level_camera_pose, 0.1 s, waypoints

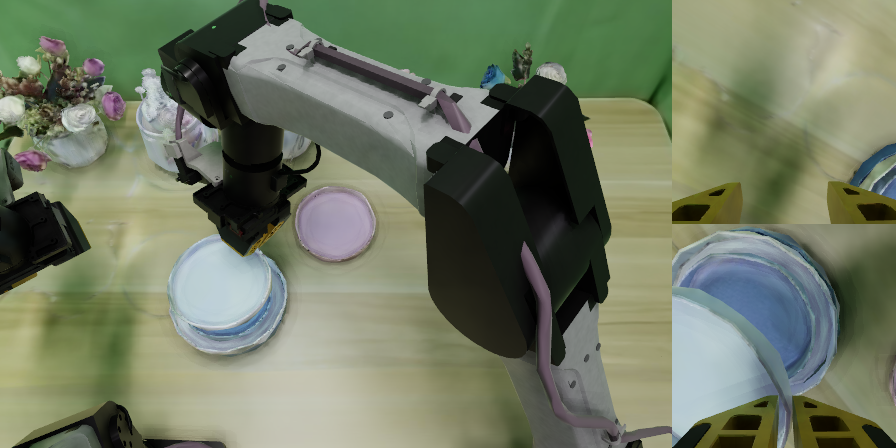R -103 489 243, -16 96 -23, 62 28 73, 5. L -309 454 206, -9 97 24, 86 -5 51, 39. Camera 589, -1 88 48, 100 1 0
R474622311484596477562528573005 L423614302491597524586495551039

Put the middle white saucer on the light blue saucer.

R474622311484596478562527573000 L423614302491597524586495551040
